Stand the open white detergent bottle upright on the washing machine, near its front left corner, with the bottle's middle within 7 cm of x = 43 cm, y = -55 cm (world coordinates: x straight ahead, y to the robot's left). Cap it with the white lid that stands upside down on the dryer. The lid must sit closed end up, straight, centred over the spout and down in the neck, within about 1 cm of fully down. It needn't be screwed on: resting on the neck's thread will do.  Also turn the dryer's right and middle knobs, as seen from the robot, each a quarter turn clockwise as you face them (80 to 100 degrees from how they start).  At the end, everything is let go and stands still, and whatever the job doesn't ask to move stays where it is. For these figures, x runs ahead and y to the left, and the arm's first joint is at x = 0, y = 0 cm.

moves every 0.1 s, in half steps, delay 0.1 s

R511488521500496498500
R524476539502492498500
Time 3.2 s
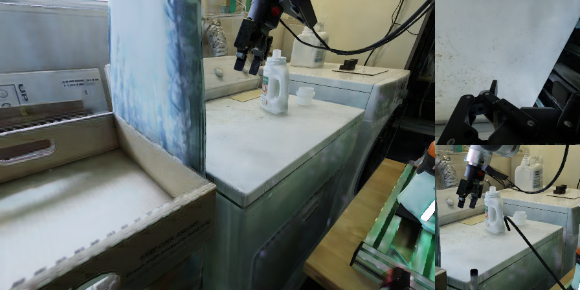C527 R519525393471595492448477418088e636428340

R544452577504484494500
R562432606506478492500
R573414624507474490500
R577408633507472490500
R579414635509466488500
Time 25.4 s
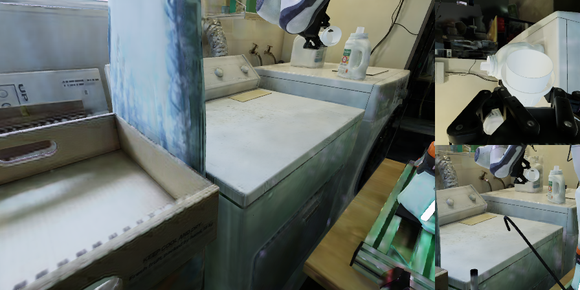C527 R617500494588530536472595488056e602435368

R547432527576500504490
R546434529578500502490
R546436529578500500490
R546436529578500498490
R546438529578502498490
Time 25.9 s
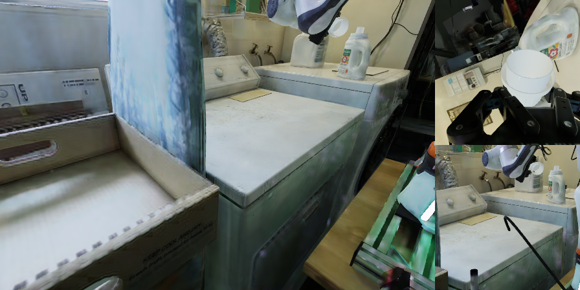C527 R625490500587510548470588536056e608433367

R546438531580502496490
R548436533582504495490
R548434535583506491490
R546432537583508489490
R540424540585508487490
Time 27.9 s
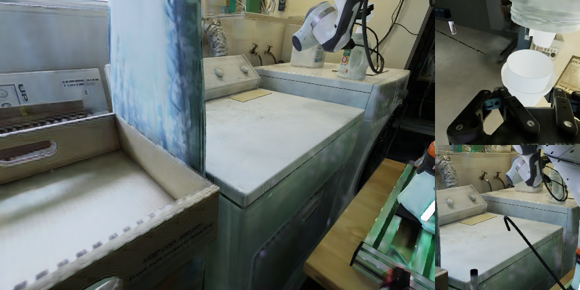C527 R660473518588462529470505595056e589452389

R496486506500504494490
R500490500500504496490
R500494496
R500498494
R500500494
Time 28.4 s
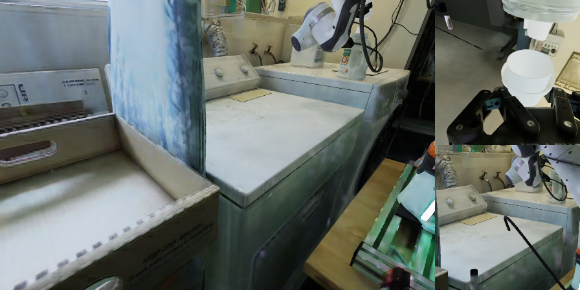C527 R660471519587459528471504596056e588454390

R500500496
hold
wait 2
R510508505
R519516513
R519528513
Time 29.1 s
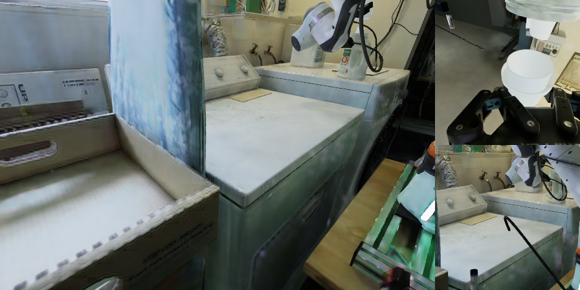C527 R661472519587459527472505596056e588454391

R517538513
R509544513
R503548510
R501538510
R506546506
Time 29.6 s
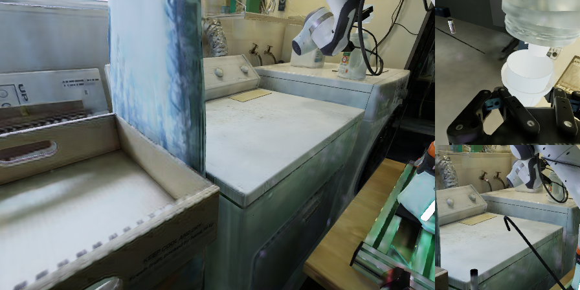C527 R661476520587458527473506596056e588456393

R510550501
R508544500
R506532500
R506526500
R506526500
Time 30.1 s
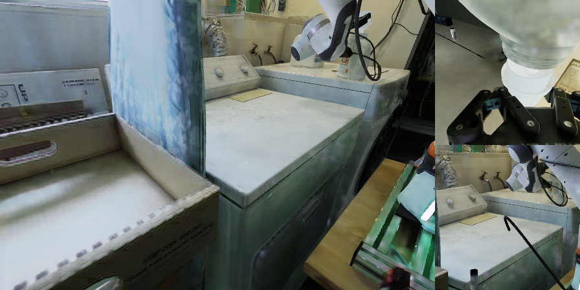C527 R662482520587459527474506596056e586459395

R506528500
R506532500
R506528500
R506522500
R504522500
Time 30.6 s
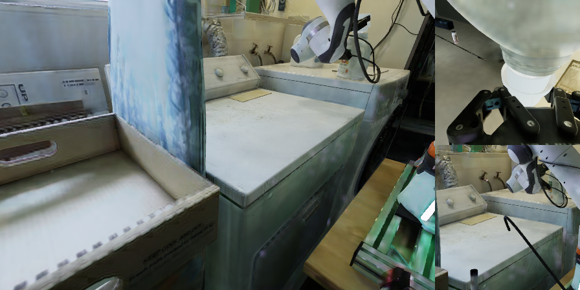C527 R662483520587459526474506596056e586460395

R504522500
R504520502
R504514502
hold
R502492502
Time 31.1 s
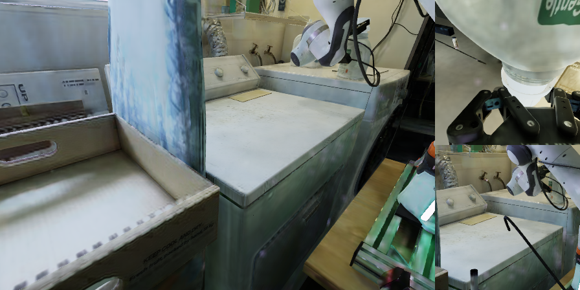C527 R662487519587459527472505596056e586461396

R502490502
R502490502
R502490502
R500490502
R500490502
R500492502
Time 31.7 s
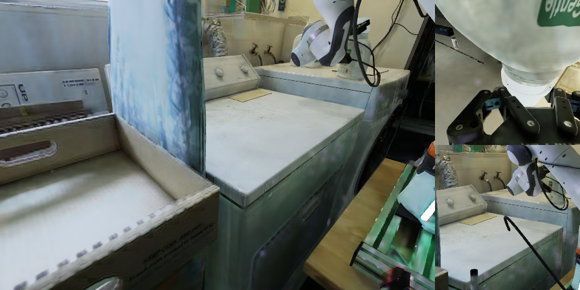C527 R663487520587459527472504596056e586461396

R498494502
hold
hold
hold
hold
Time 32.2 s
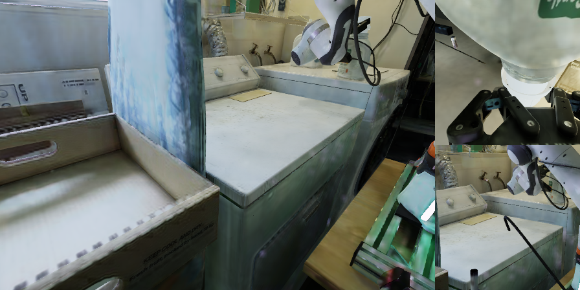C527 R663486520587459528471504596056e586460396

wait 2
R500508498
R500516498
R500522498
R500528498
R500526496
R500522498
R500518498
R500516498
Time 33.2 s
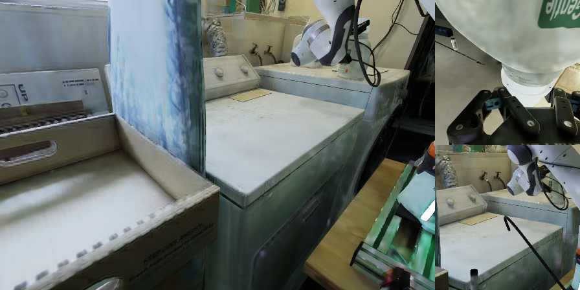C527 R663487520587460528471505596056e586460396

R500516498502502500533
R500516498502502500533
R500514498502502498533
R500512498502502498525
R502506496504502500515
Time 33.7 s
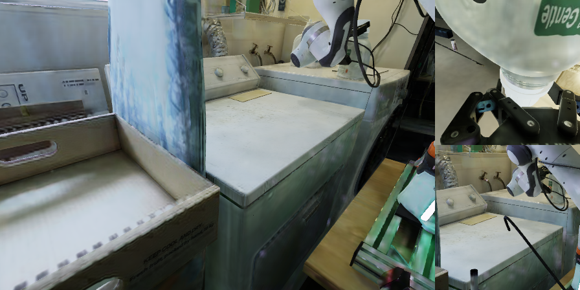C527 R662489520587460529471506596083e586461396

R502500496504502500505
R502494498
R500492498
R500492500
R498494500
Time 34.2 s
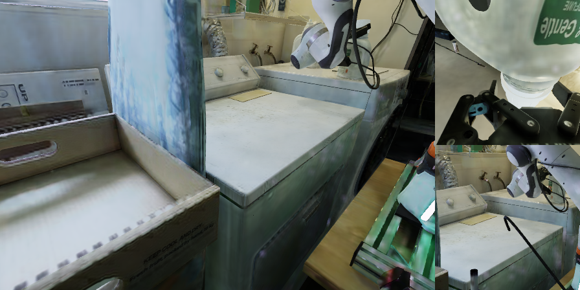C527 R663490520587460528472505596089e585462396

R498498500
hold
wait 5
R474496491
R447490483
R397484472496498502500
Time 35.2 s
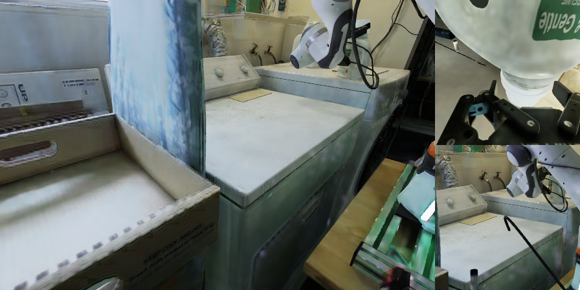C527 R661489519587459527472504596089e584461395

R358480462490494505500
R356490468469484516500
R373504473452476527500
R409518477438470537500
R435530486432466540500
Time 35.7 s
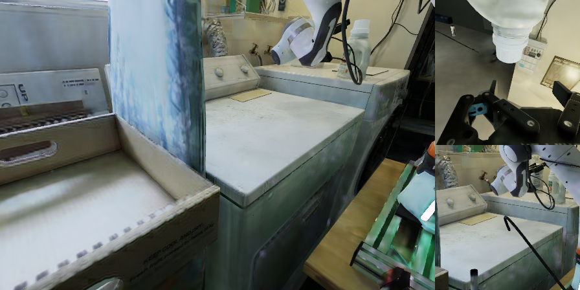C527 R634487517586468539464515592089e584454385

R446536491428462542500
R446542491426458542500
R439546489426456542500
R429548486426454540500
R425550484428454540500
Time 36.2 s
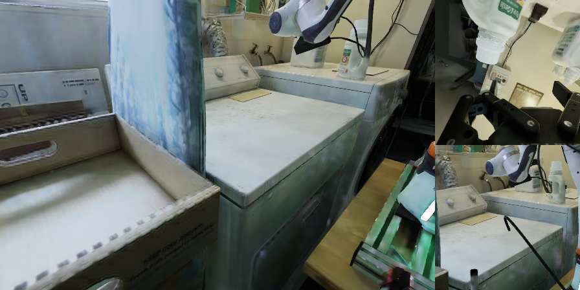C527 R623491519578508562440537571089e600438374

R421554484428456538500
R417554483430454538500
R415552487432452536500
R404548493438448533500
R396544500442446531500
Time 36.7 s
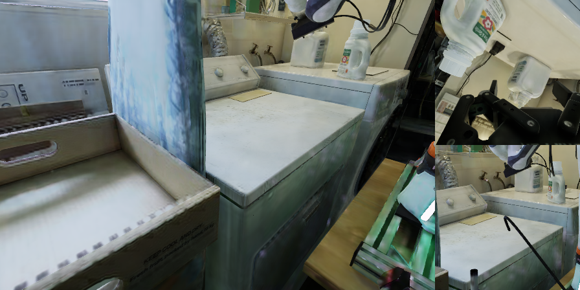C527 R608499518554553565416542535089e613432370

R380544503450440529480
R369546509458436530480
R359550514468432528483
R353556520476430527494
R346560523487428525500
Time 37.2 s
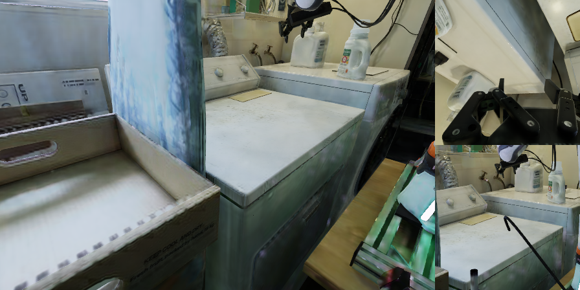C527 R582507518513580559403524489068e613433372

R342562527495428526500
R344562529503432524500
R350558530507434524500
R370552531511442521500
R388544530511450519500
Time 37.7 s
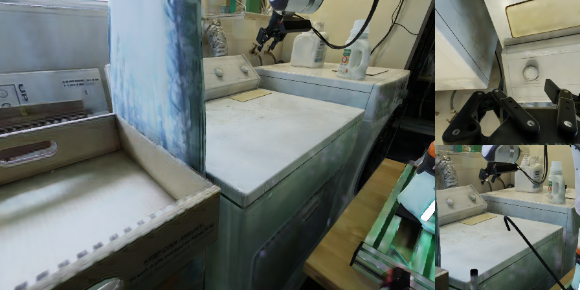C527 R551518519470580552415503447068e607438379

R418532529511462513500
R436524528509470511500
R465516524508482504500
R485512519506490500500
R499510514504494498500
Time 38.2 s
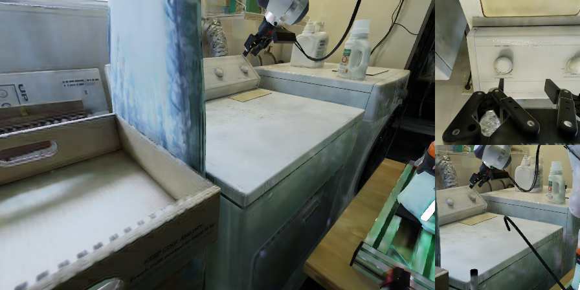C527 R538521522455575548426498433068e605442386

R503508510
R506508508
R506510506
R506510506
R504508504
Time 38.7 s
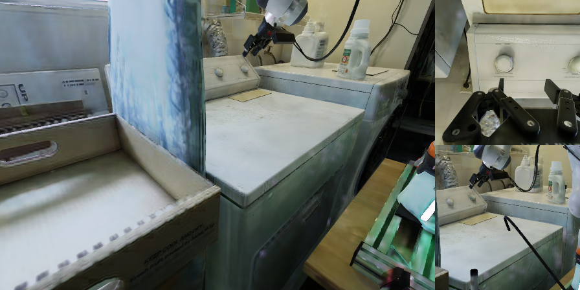C527 R538522523454575548427500431068e605443388

R502504504
hold
hold
hold
hold
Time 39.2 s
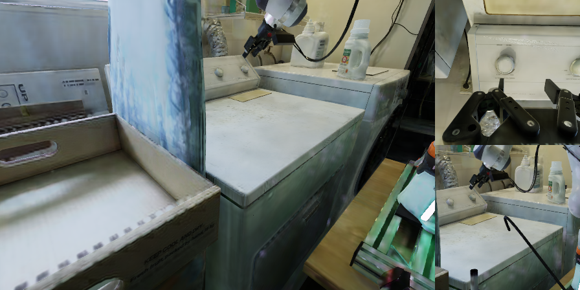C527 R538522523455575548428500431068e604444389

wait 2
R507516516
R514532535
R517548551
R516558563
R501558558
R485552551
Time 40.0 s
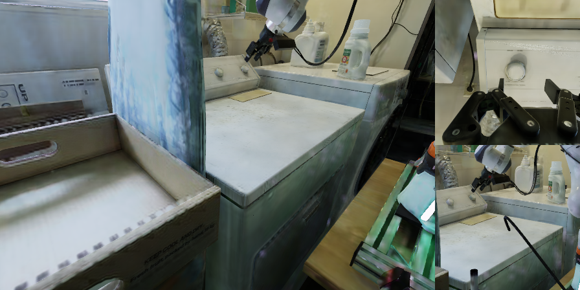C527 R542530530456576548427501432068e603448394

R472544540
R466536534
R473522525
R483510517
R491502512
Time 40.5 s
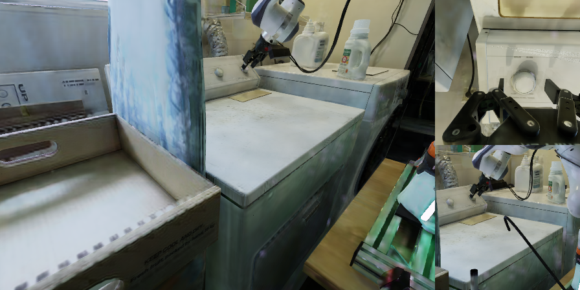C527 R539537536455576548427500431068e601454400

R494496508
R496496504
R496496502
hold
hold
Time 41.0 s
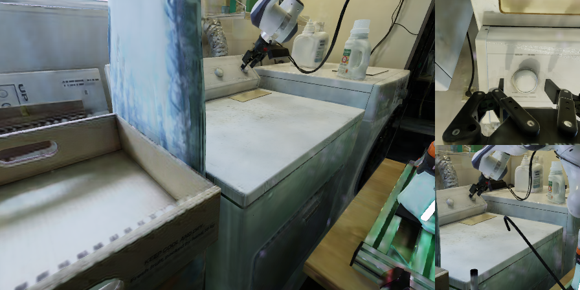C527 R538537536455575548427500431068e600455401

hold
hold
hold
R500502500500500500460
R500500500502500500460
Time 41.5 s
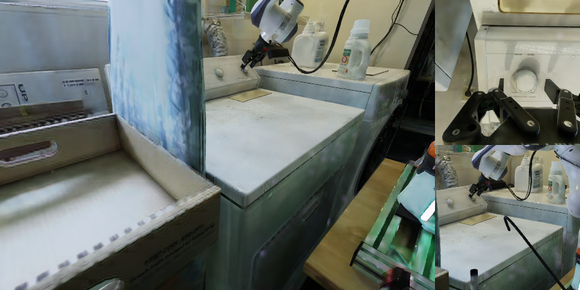C527 R538537536455575548427500431067e601455401

R500500500502500500460
R500500500502500500460
R500500500502500500460
R504502502502500500463
R504502502500502500463
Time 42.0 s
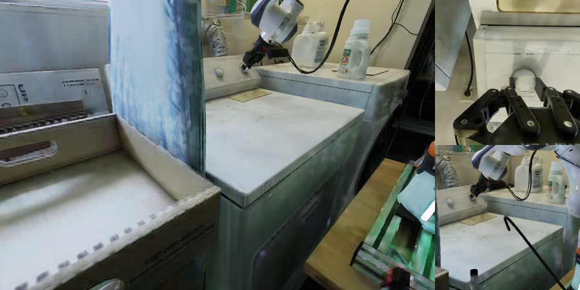C527 R537537536454575548428500431038e601455401

R504502502500502500463
R504502502
hold
R504502502
R504502502
R504502502494514508490
R504502502485528517490
R504502502468554532490
R504502502457572544490
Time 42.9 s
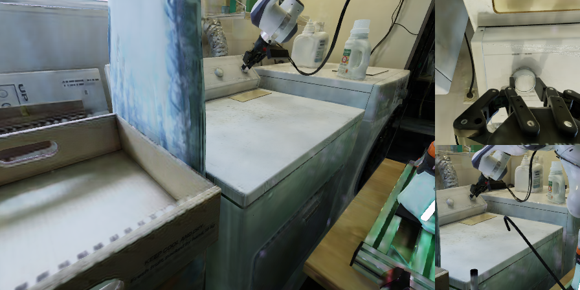C527 R537537536453575548421490439038e600455400

R504502502449584551490
R502502502445590555490
R502502502443592557490
R502502502443592557490
R502502502441592557490
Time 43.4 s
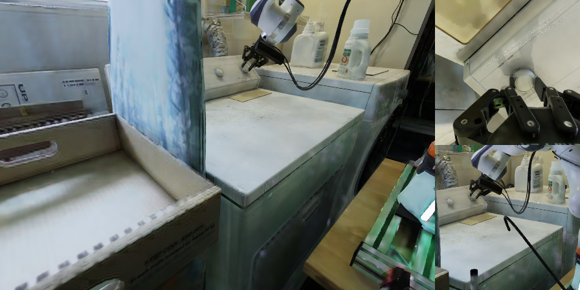C527 R538537536454574549414448497038e598455399

R502500502441592559490
R502500502449578549490
R502500502458566542490
R502500502472544526490
R502500502483526515490
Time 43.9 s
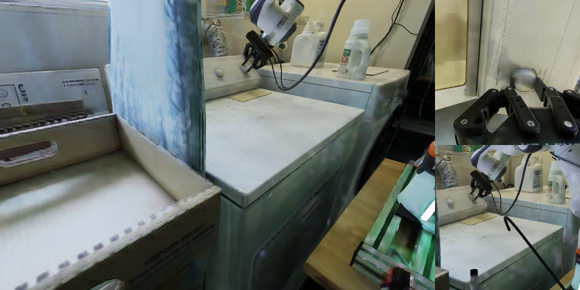C527 R538537536454574549443433548038e595456398

R502500502490514507490
R502500502494508504490
R502500502494506502490
R502500502496506502490
hold
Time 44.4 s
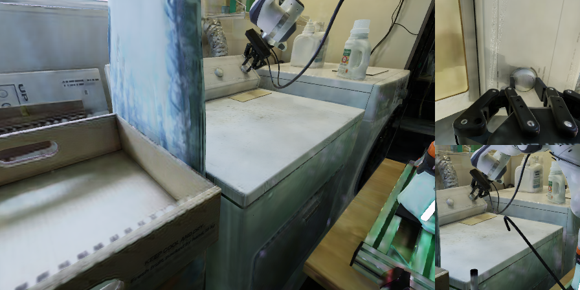C527 R538537536454574548448433553038e595456398

hold
R502500502498500500531
R502500502500500500531
R500500502500500500531
R498502498500500500522
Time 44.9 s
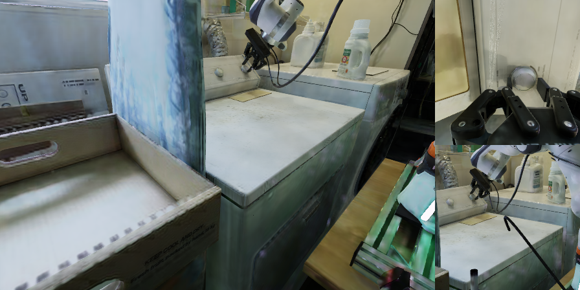C527 R539537537455575549449434554055e594456398

R494500496500498500513
R496498494
R496498494
R496498494
R496498496
R498498496
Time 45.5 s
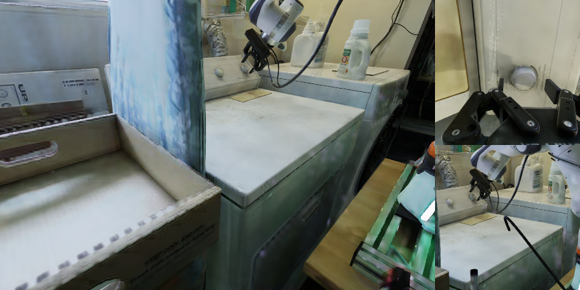C527 R538537537455575548449434554069e594457398

R500498496
hold
R502498498
R515478485
R526458471
R509446438509486490500
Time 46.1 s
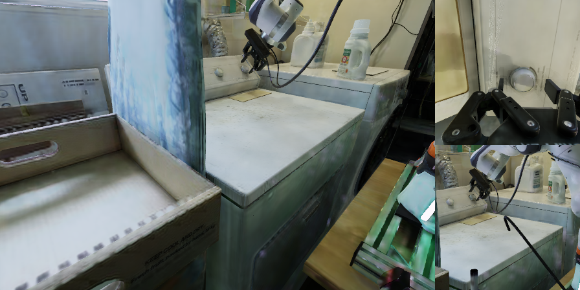C527 R538536537454574549449433554069e594455396

R491444405515472481500
R455460381522460471500
R429478370528452466500
R417494369532448464500
R417502375534448462500
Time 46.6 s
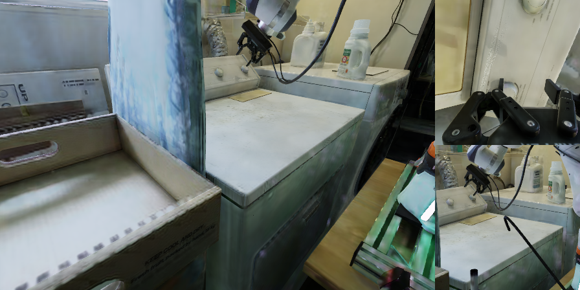C527 R526527521453574548429436530069e595447388

R430504390532452464500
R441502403530456468500
R456504423524462473500
R465508442521468477500
R476516469515478483500
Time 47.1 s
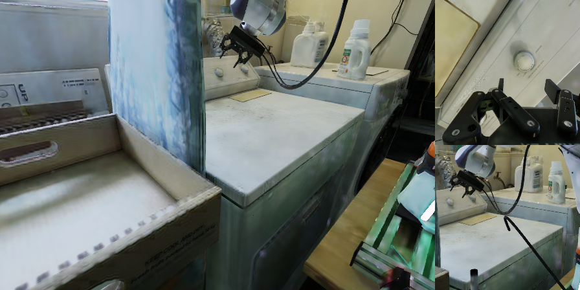C527 R510528505453575547415448498069e593444381

R483526489513486487500
R486534505509494490500
R487542519506498494500
R482546529506498496500
R478544537506500496500
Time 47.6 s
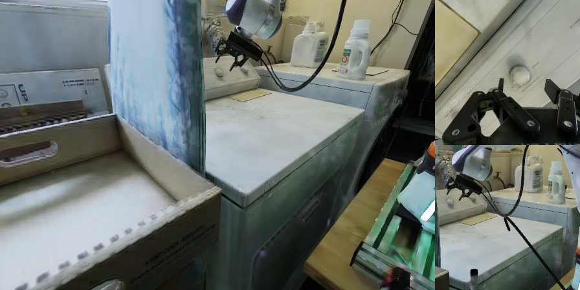C527 R507533502454576546413452491069e591445381

R484532535506500498500
R488518531
R493508524
R495502520
R497500516
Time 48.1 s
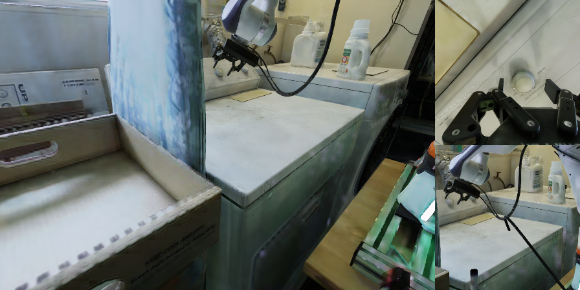C527 R505536505455576547412453491069e589449384

R497502516
R499504514
R499506510
R498504506
hold
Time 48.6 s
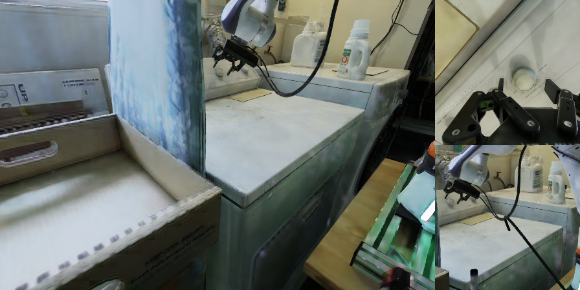C527 R505537507455575548412453490069e588450385

hold
R500496498
R502498496
R502498496
R502498496
R502498496
R502498496
R502498496
R502498496500500500460
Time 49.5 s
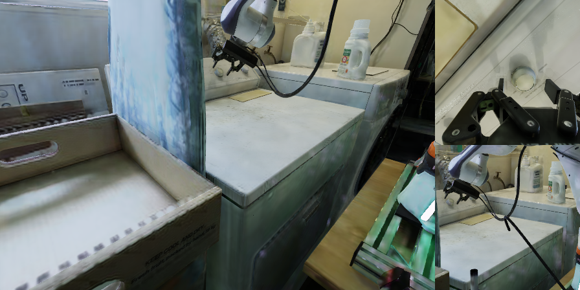C527 R505537507454575548412453490069e588450385

R502498496500500500460
R502500496500500500460
R502500496500500500460
R502500496500500500460
R502500496500500500464
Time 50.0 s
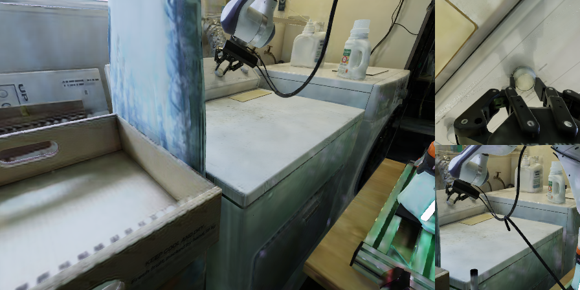C527 R505537507454575548412453490037e588450385

R502500496500500500463
R502500496500500500463
R502500496
R502500496
R502500496
R502500496
